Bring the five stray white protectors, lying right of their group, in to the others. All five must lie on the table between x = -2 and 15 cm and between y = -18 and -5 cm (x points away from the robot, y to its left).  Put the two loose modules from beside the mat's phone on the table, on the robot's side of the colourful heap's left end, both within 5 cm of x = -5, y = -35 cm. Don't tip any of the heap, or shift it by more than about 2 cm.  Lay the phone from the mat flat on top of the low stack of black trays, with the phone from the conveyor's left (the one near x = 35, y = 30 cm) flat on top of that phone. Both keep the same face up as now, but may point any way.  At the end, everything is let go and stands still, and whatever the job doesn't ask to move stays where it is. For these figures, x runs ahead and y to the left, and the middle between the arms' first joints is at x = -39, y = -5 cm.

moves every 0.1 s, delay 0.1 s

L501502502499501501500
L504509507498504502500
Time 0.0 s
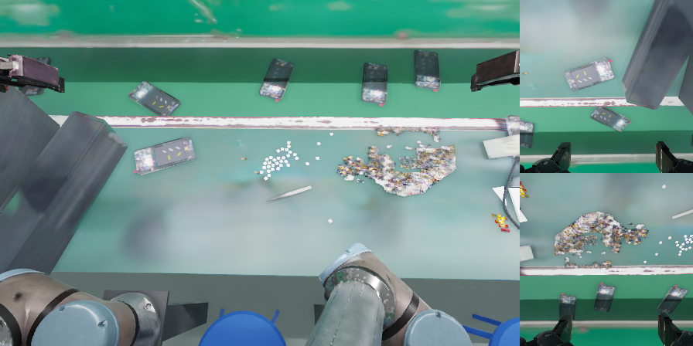C565 R591585328502587549400501503087 L408590332500588547400499502088

L508520515495509504500
L514534524493515507500
L518550533489521509500
L522565539487527511500
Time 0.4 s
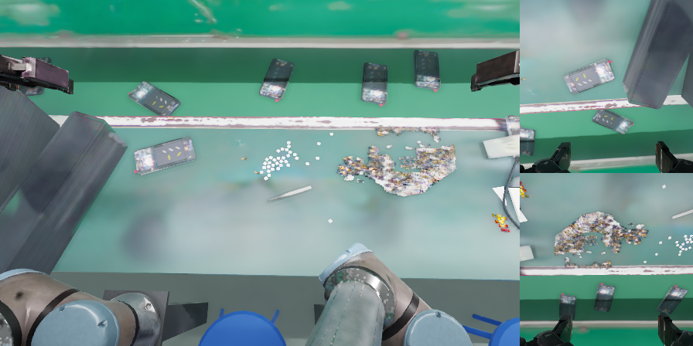C565 R591585328502587549400501503087 L409594335500590544400496509088

L524580543484532512500
L526593544482536512500
L526605542480540511500
L524614538479542510500
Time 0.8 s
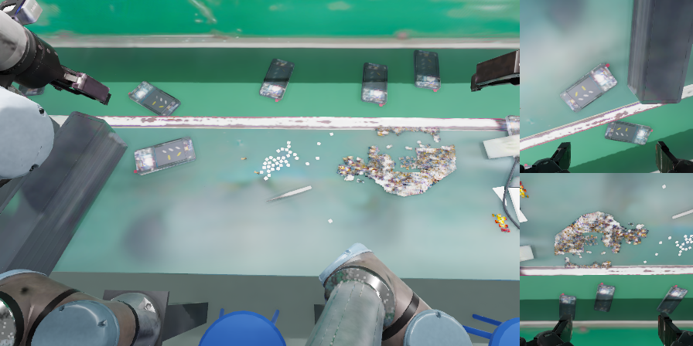C565 R591585328502587549400501503087 L415612345501594533407489534088

L522621532479544508500
L519625524479544506500
L516625516479543504500
L513622508480542502500
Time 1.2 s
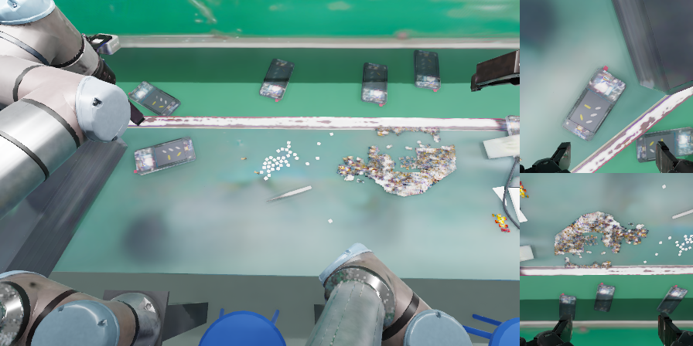C565 R591585328502587549400501503087 L421640353502599515426491567088

L510615501482539500500
L508604495483535499500
L505590491486530498500
L504573490488524498500
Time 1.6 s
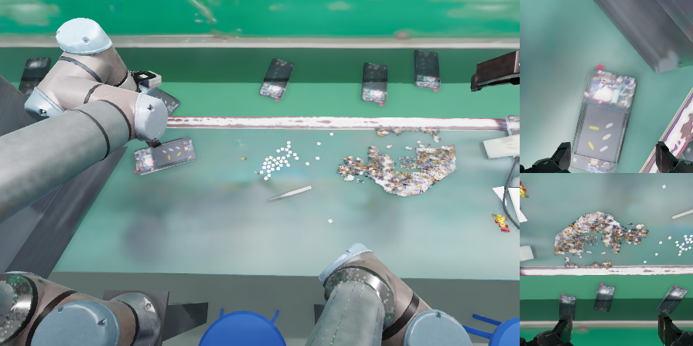C565 R591585328502587549400501503087 L424668355503600498452503588088

L502554491491518498500
L501535494494511498500
L500520496497507499500
L500511498498503499500
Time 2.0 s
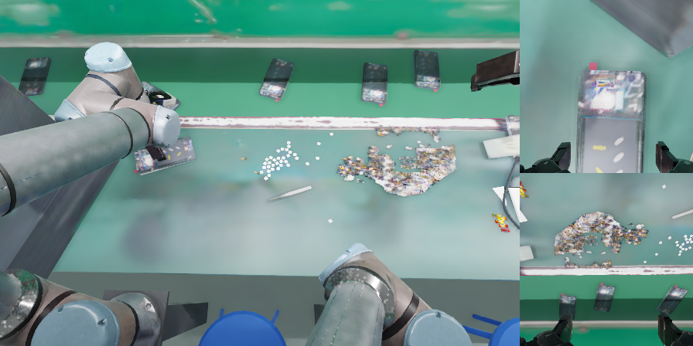C565 R591585328502587549400501503087 L425682353504599490467511594088

L500505499
L500503499
hold
hold
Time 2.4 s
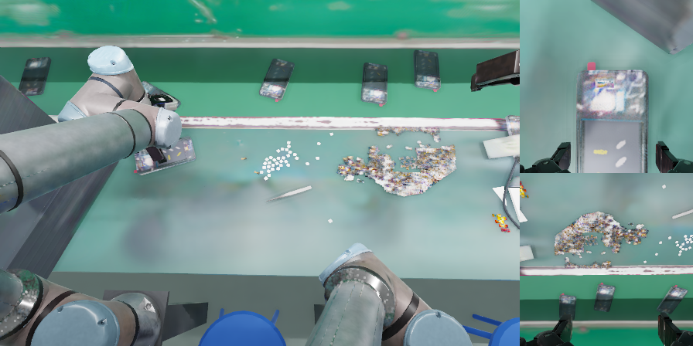C565 R591585328502587549400501503087 L425684352504599488469512594088

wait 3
L499505500
L499511500
L499514500
L499515500
L499513500
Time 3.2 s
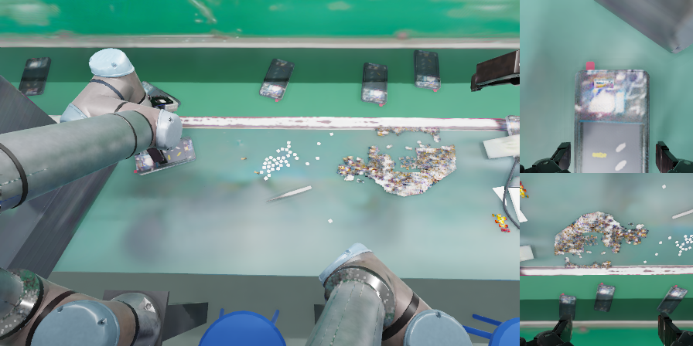C565 R591585328502587549400501503087 L424686352504599488469513594088

L500511500
L500510499
L501508498
L501507497
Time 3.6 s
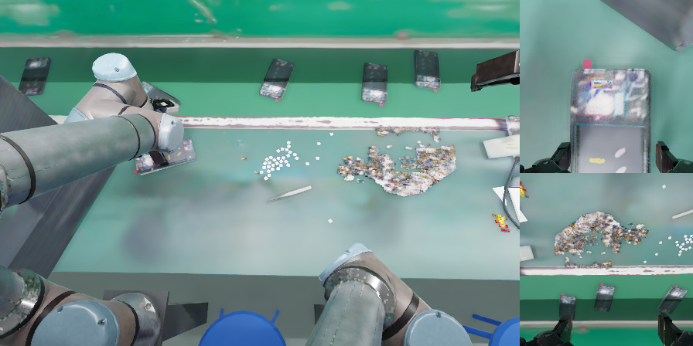C565 R591585328502587549400501503087 L424689352504599488469513594088

L502505495502500501500
L502504494503500501500
L502504494505500502500
L502502495507500502500
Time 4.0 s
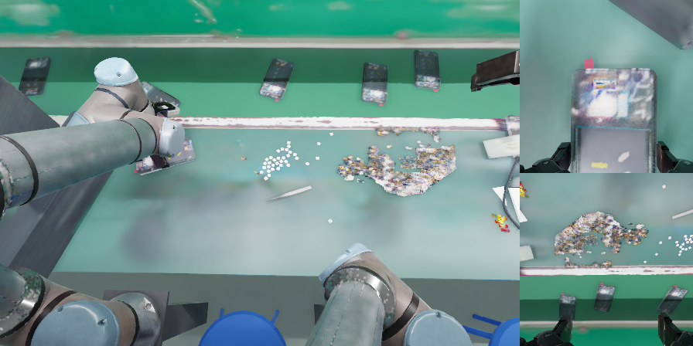C565 R591585328502587549400501503087 L424691351504599489469512594088

L502502495507500503500
L502502495508500503500
L502502496507500503500
L502502497507500502500
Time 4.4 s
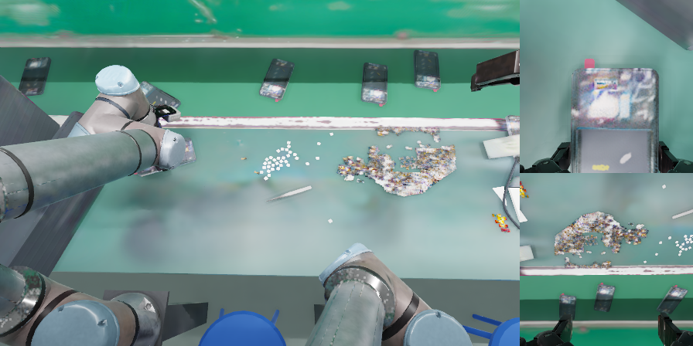C565 R591585328502587549400501503087 L425691350502600495469506595088

L501502498505500502460
L501501499504500501460
L500500500502500501460
L500499500
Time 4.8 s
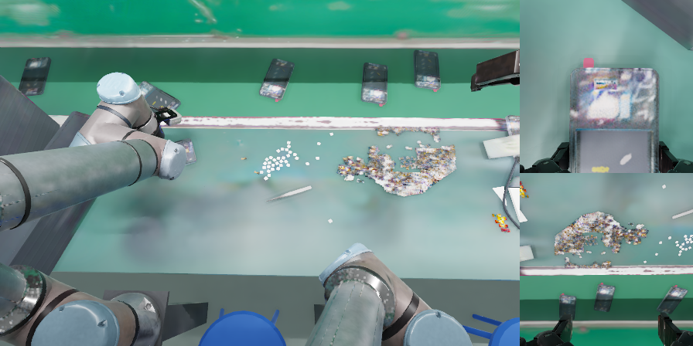C565 R591585328502587549400501503087 L425692349500600499469501595087

L500476500501498500490
L500452500500496500490
L492437495500488500490
L484428491500482500490
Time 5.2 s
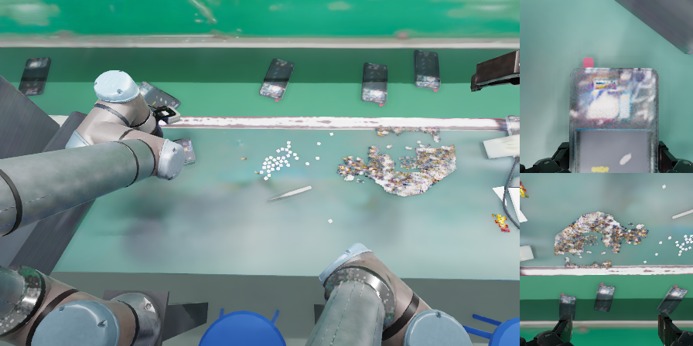C565 R591585328502587549400501503087 L425688349500600500467500594087

L475427487500476500490
L470428484500472500490
L467429482500470500490
L466429481500469500490
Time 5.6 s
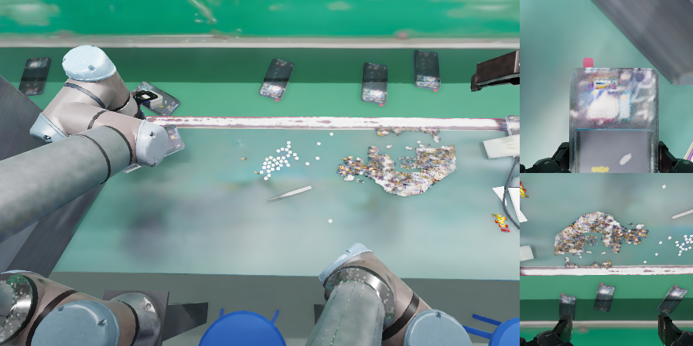C565 R591585328502587549400501503087 L420671347500600499451501587087

L474446485501476500490
L482462490501484500490
L490478494501491500490
L495488497500496500490
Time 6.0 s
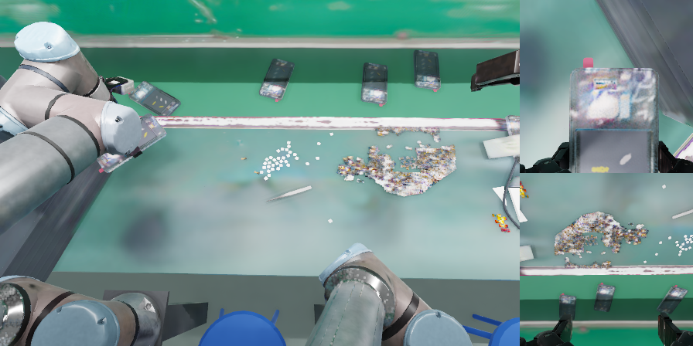C565 R591585328502587549400501503087 L413657343500600500434500575087

L497494499
L499496500
L499498500
hold
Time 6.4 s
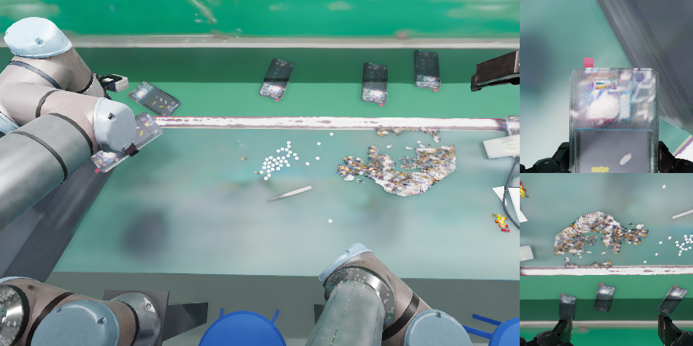C565 R591585328502587549400501503087 L412655342500600499432500573087

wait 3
L491501500500497500490
L467501498500489500490
L435501494500477500490
L404501486500467500490
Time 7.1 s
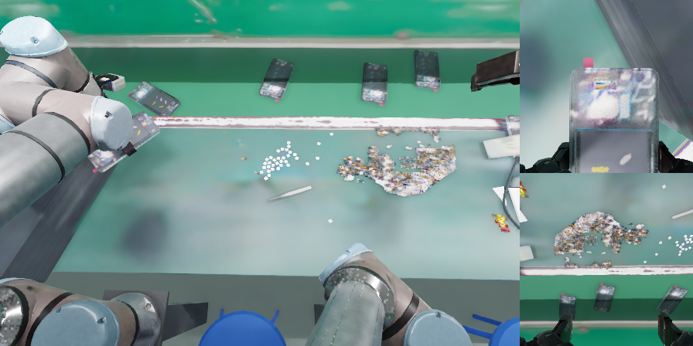C565 R591585328502587549400501503087 L409655342500600500430500571087

L384501477501460500490
L382501469501459500490
L401501470500465500490
L431501476500475500490
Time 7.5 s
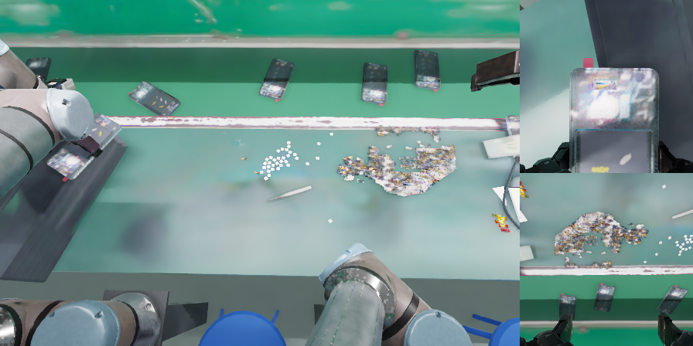C565 R591585328502587549400501503087 L385655338500600500412500547087

L459501484500485500490
L479501491500492500490
L490500496500496500490
L495500498
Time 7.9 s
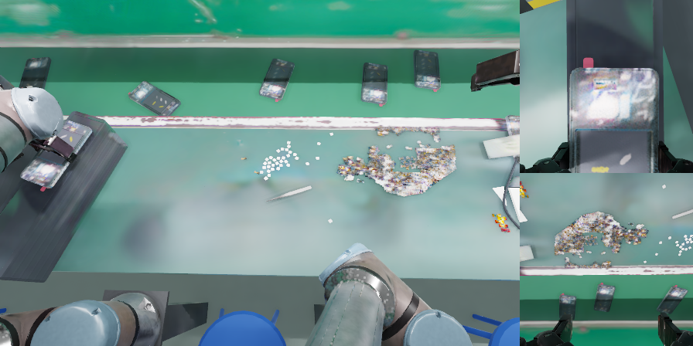C565 R591585328502587549400501503087 L372655333500600500405500533087

L498500499
hold
hold
hold
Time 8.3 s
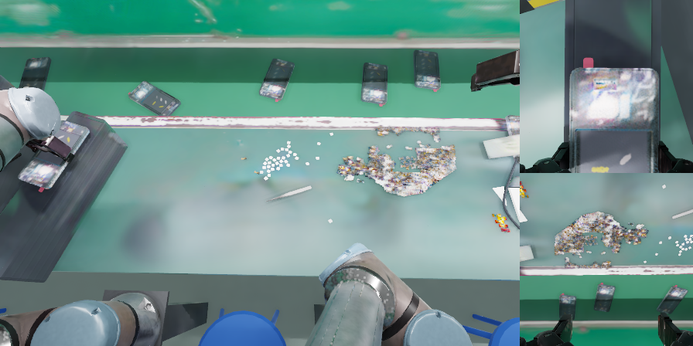C565 R591585328502587549400501503087 L371655333500600500405500531087

hold
L501503500
L500506500
L500507500
L500509500
L500508499500501500514
L500508499
L500508499
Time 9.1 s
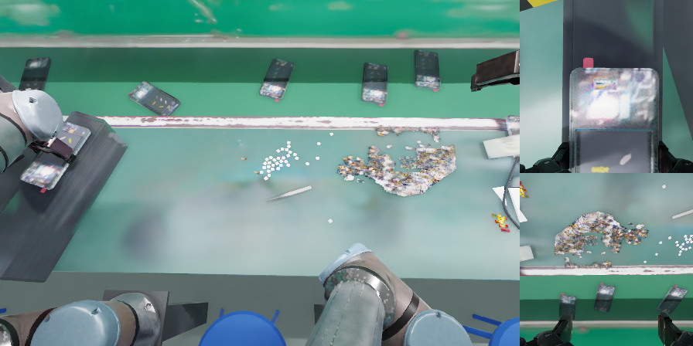C565 R591585328502587549400501503087 L371657333500600500405500531087

L500508499
L500506500
L500504499
L500491499
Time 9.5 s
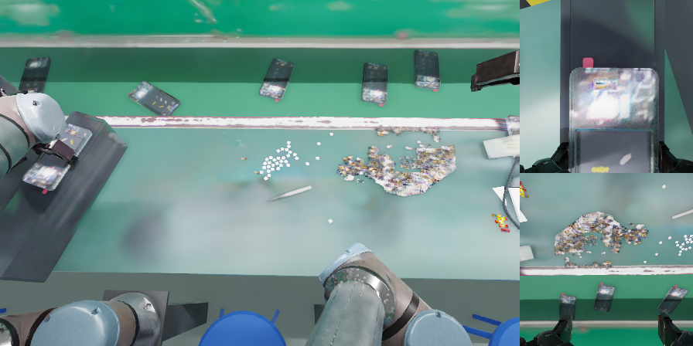C565 R591585328502587549400501503087 L371658333500600501405500532088

L500478499
L512466499506494499500
L523456500513489498500
L534452500519484497500
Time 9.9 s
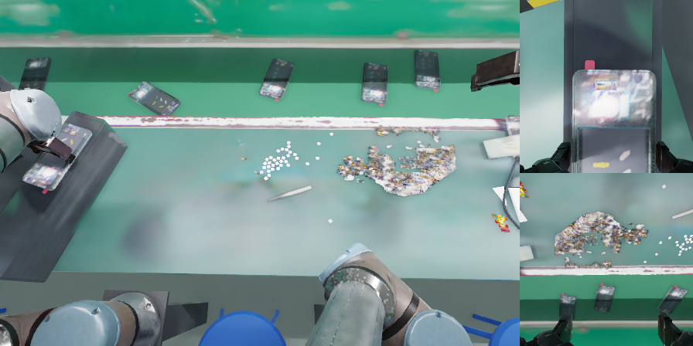C565 R591585328502587549400501503087 L371654333500600502405500531088

L541451499522481496500
L545450499524479496500
L546450499525479496500
L536462499520484497500
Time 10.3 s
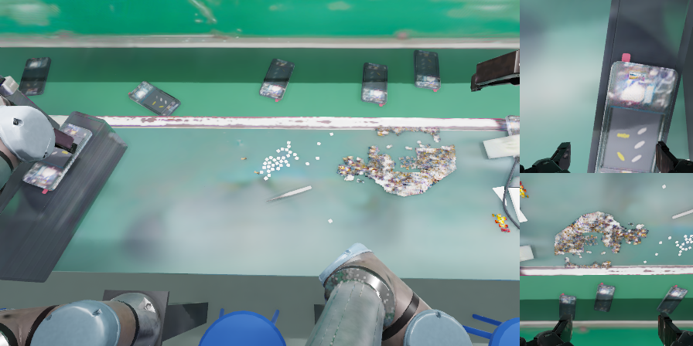C565 R591585328502587549400501503087 L380643333501598519401498516088

L524474499514489498500
L514486499508494498500
L507494499504497499500
L503498499
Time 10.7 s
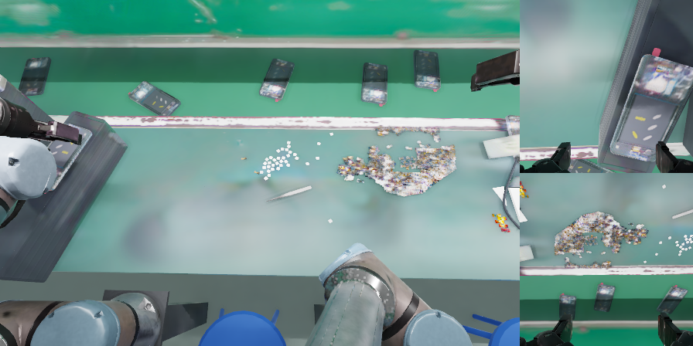C565 R591585328502587549400501503087 L387635333501595532400499505088

hold
hold
hold
hold
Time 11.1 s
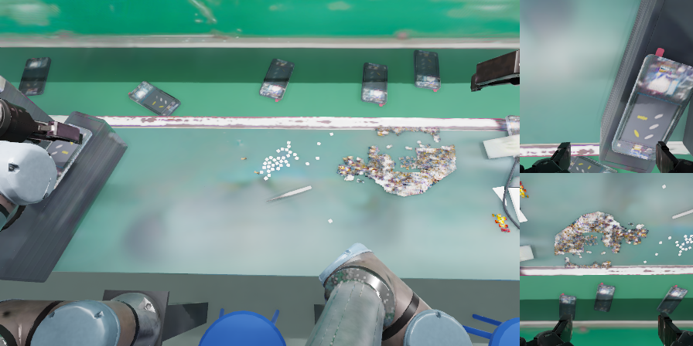C565 R591585328502587549400501503087 L388634333501594533400499503088

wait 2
L500500503500499500500
L501501512500496498500
L503503526500492497500
L506505543500487494500
L509509561500481492500
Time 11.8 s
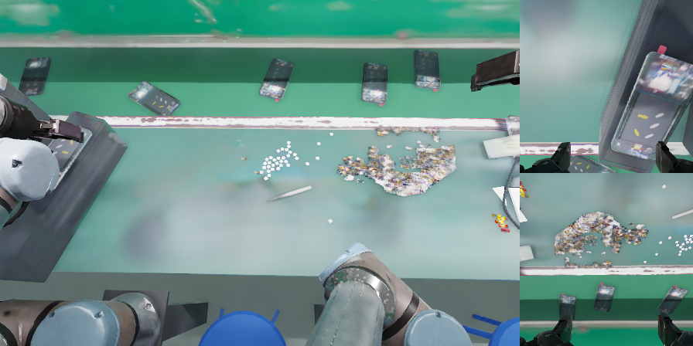C565 R591585328502587549400501503087 L388635335500594533400500501088

L512516577500476490500
L515525591500472488500
L517535601500468486500
L520547608500466485500
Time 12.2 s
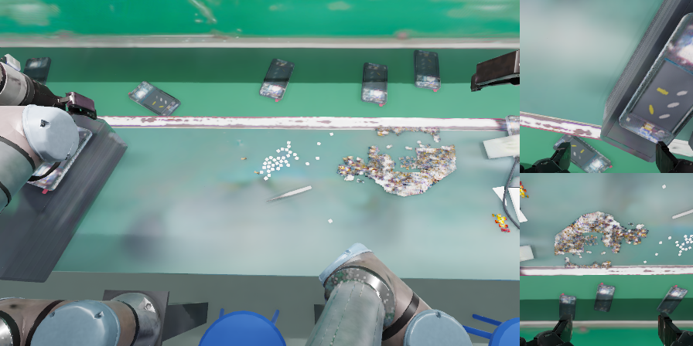C565 R591585328502587549400501503087 L390639352502594533402508482088

L522558610500464484500
L524569610500464484500
L519556583500472488500
L519562578500472488500
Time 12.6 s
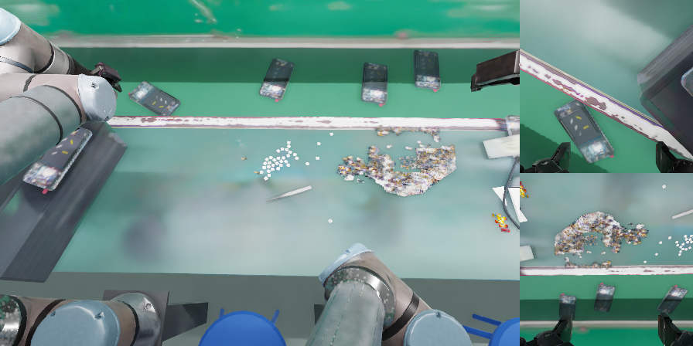C565 R591585328502587549400501503087 L395651378504594534413519455088

L520567573499473488500
L521574572499472487500
L521578568499473488500
L519575559499475489500
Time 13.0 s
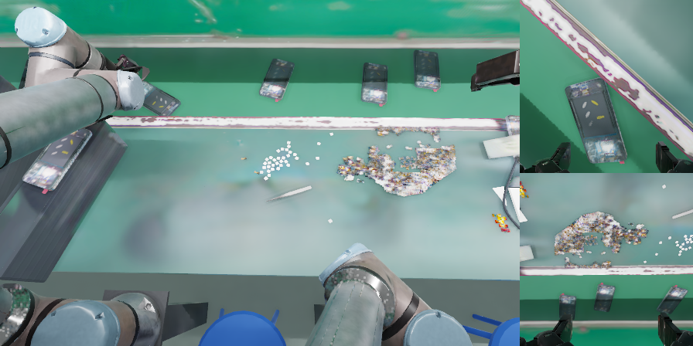C565 R591585328502587549400501503087 L399667396505594534428527437088

L516565547499479491500
L513550534499485493500
L509533522499490495500
L506519513500494497500
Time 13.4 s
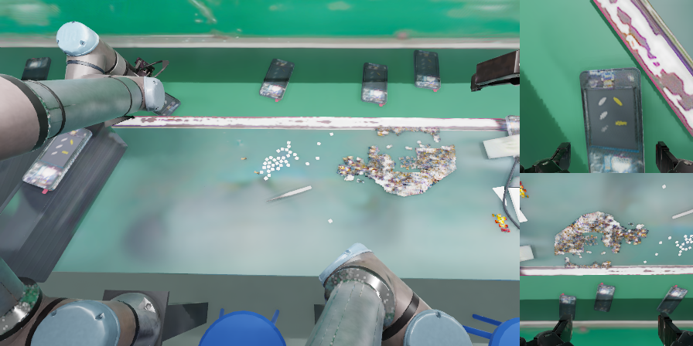C565 R591585328502587549400501503087 L403683408506594534442531424088

L503510507500497498500
L502504504
L501502502
hold
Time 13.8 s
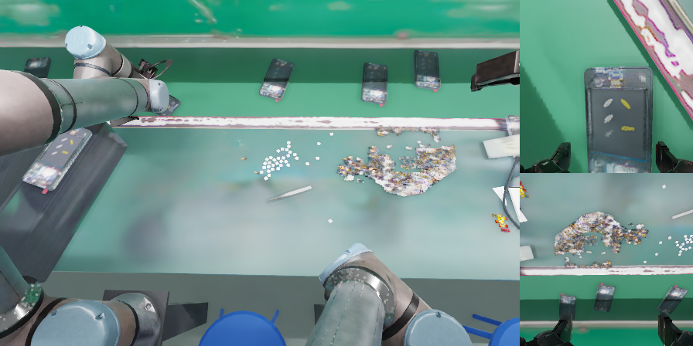C565 R591585328502587549400501503087 L404687410507594534446532422088

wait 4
L499506499494500500500
L499512499488500500500
L498514498486500500500
L499518498482500501500
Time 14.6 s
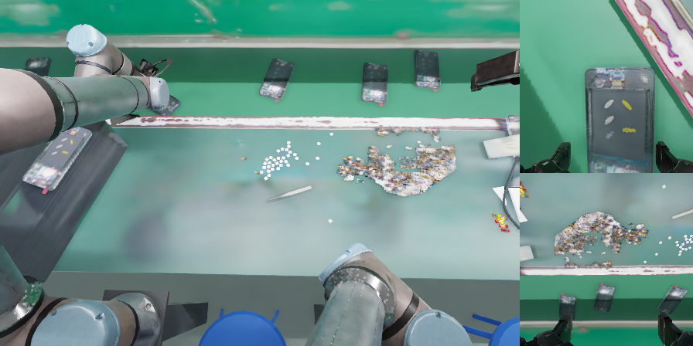C565 R591585328502587549400501503087 L404688410507595531446530421088

L499520498480500501500
L499519498482500501500
L499515498486500500500
L499511498491500500500
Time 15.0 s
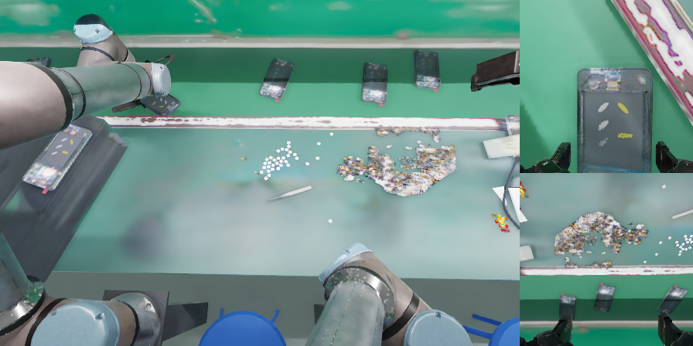C565 R591585328502587549400501503087 L404692410507598516446517418088

L499508498495500500500
L500506499
L500507499
L500507500
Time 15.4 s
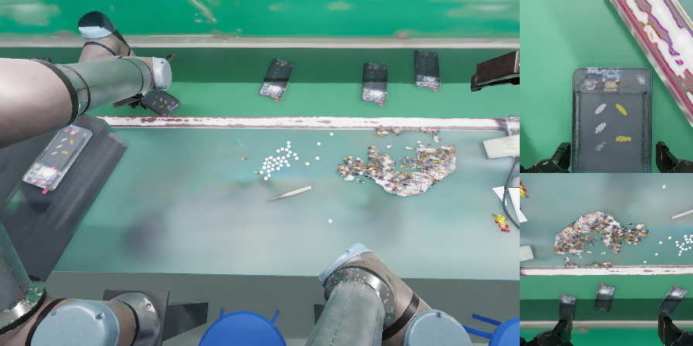C565 R591585328502587549400501503087 L404694410507599511446513417088

L501507501
L502506503
L503505504499500501500
L503504505498500502500
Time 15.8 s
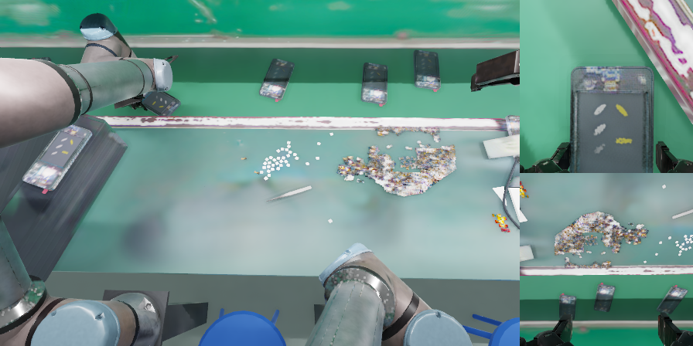C565 R591585328502587549400501503087 L404696410507599510446512417088

L504503505496501503500
L503503504495501504500
L503503504494501504500
L503504503493500504500
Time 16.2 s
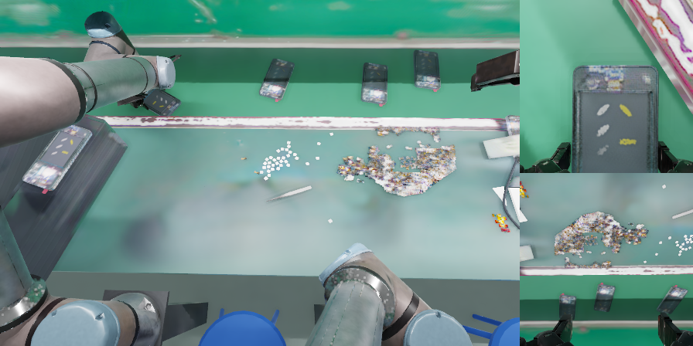C565 R591585328502587549400501503087 L405697411505600508446509416088

L503504503493500504500
L502504502493500504500
L502502501495500503460
L501501501497500502460
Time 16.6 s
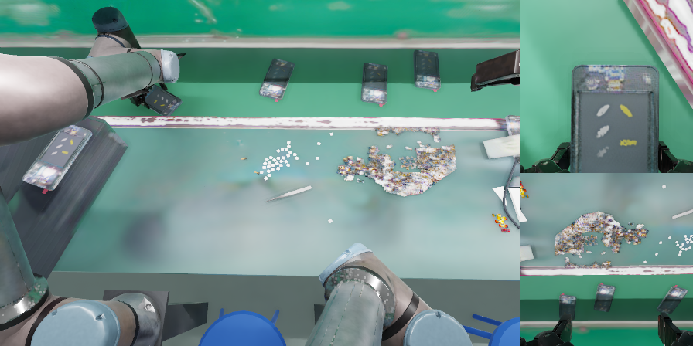C565 R591585328502587549400501503087 L405698412502600502446503416088

L501501500498500502460
hold
L500480499499502501460
L500463499499503501460
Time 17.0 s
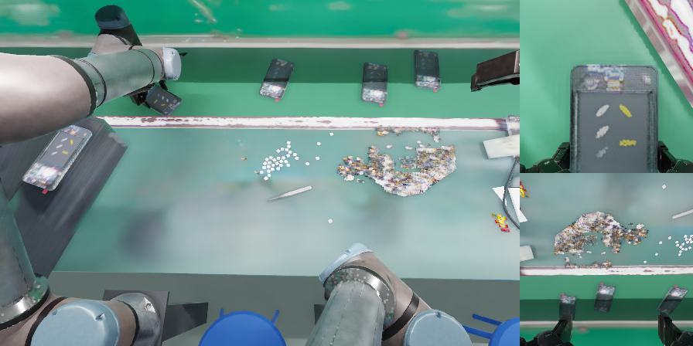C565 R591585328502587549400501503087 L405698412501600500446501416087

L501445499500505501460
L501432500500506500490
L501445494502508501490
L501460488503510501490
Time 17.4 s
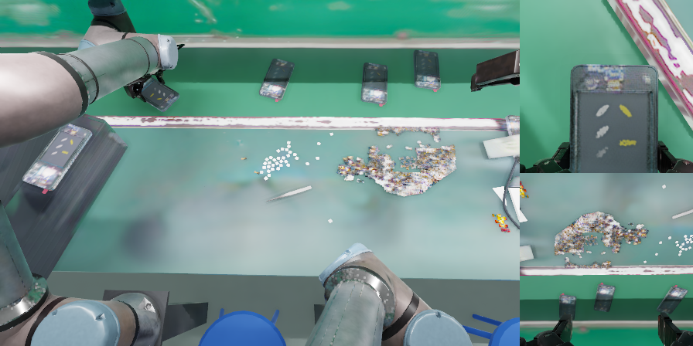C565 R591585328502587549400501503087 L406687412500600500443500418087

L501476482505512501490
L501487480505512501490
L501493479506513501490
L501495478506513502490
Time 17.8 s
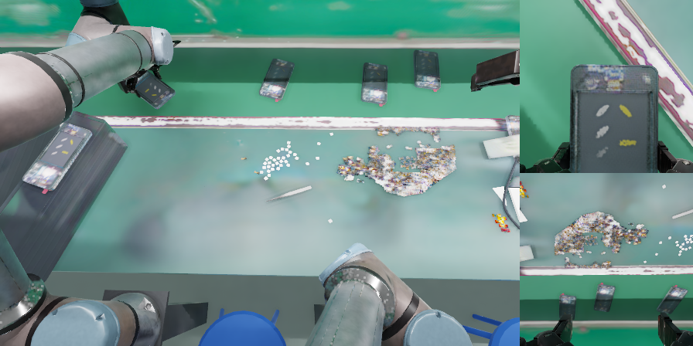C565 R591585328502587549400501503087 L406680409500600503436502423087

L501497477507513502490
L501497478506513502490
L501498477506513502490
L501498477506513501490
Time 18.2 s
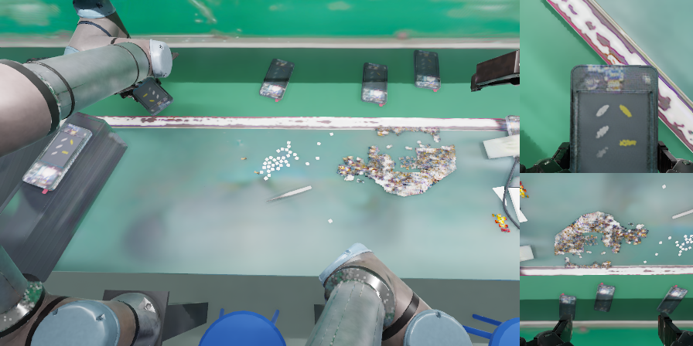C565 R591585328502587549400501503087 L406679404499600508428505430087

L501498476507513501490
L501498478506512501490
L502497477507513501490
L502497477507513502490
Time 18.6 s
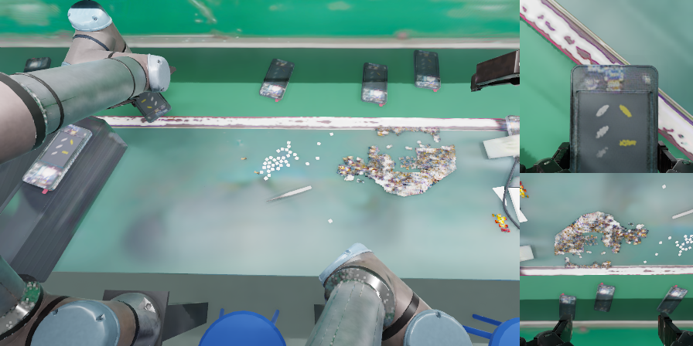C565 R591585328502587549400501503087 L406679398500599513422508438087

L502497476507514502490
L501498478506513502490
L501478471504517503490
L501458464503521504490
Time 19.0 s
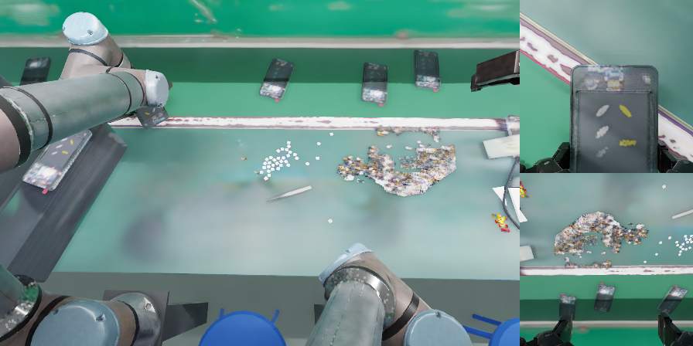C565 R591585328502587549400501503087 L406679393500598519415510448087

L502439457502526505490
L502427451501529506490
L502441461500523505490
L502438460500524505490
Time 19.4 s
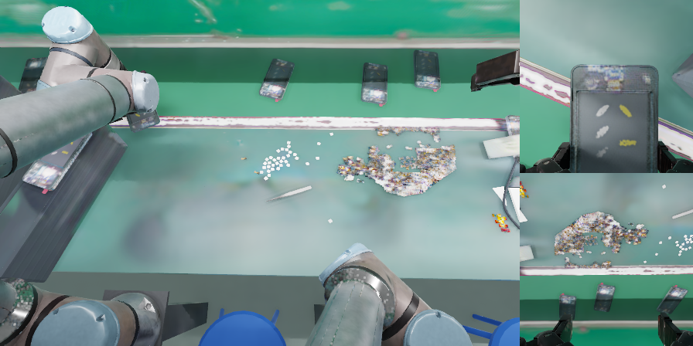C565 R591585328502587549400501503087 L407666384500598521406508465087

L501435458500524505490
L501449467500519504490
L501463475500514503490
L500479485500508502490
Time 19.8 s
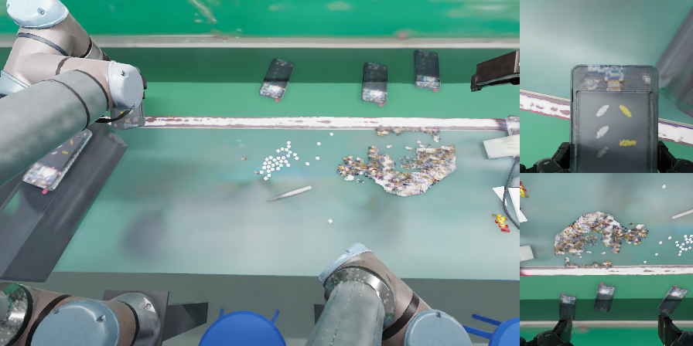C565 R591585328502587549400501503087 L407652375501598521401504483087

L500489492500504502490
L500495496
L500498497
hold
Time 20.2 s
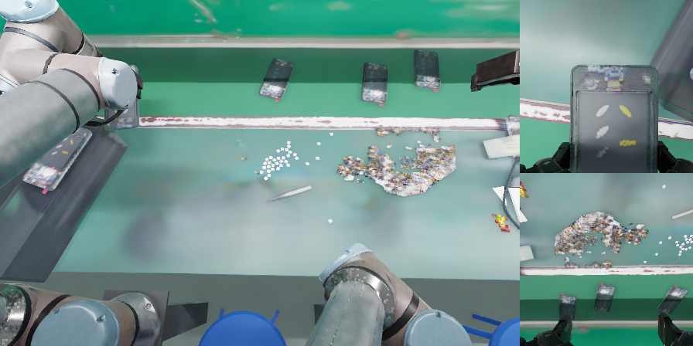C565 R591585328502587549400501503087 L407648372500598521401503488087

hold
hold
hold
hold
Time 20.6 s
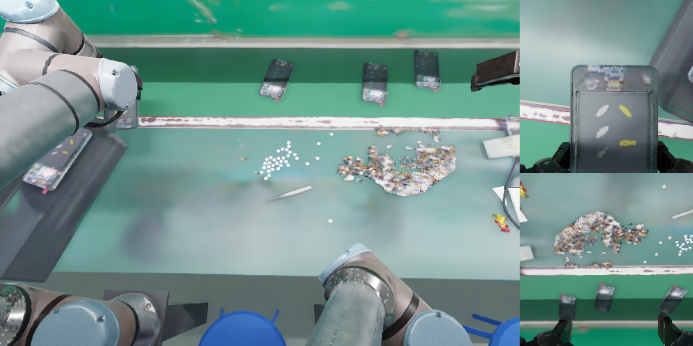C565 R591585328502587549400501503087 L407648372500598521401502489087

hold
L496500499500501500490
L486501492498504501490
L472503481496508502490
L456505467494512503490
L442506453492517504490
L433507440490520504490
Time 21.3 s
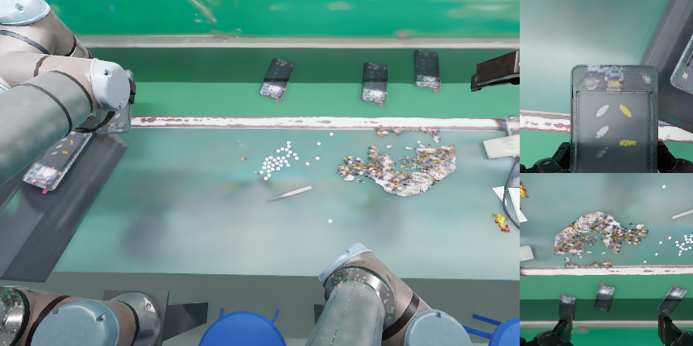C565 R591585328502587549400501503087 L402649368499598518400500494087

L428507431489523503490
L429508425488524502490
L434507423488524501490
L443507427489522500490
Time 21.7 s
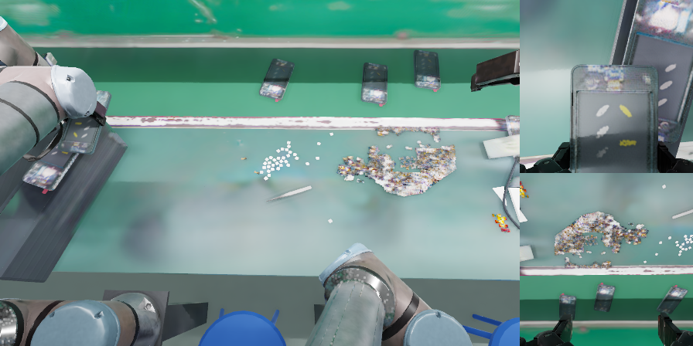C565 R591585328502587549400501503087 L385650353498600510401497513087

L454506435491519499490
L467504450493514499490
L479503467496509499490
L489501480498505499490
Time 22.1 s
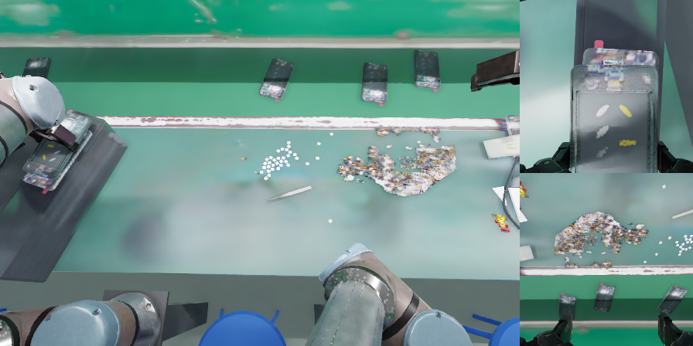C565 R591585328502587549400501503087 L373652337499600502404499529087

L494501490499503500490
L498500495
L499500497
hold
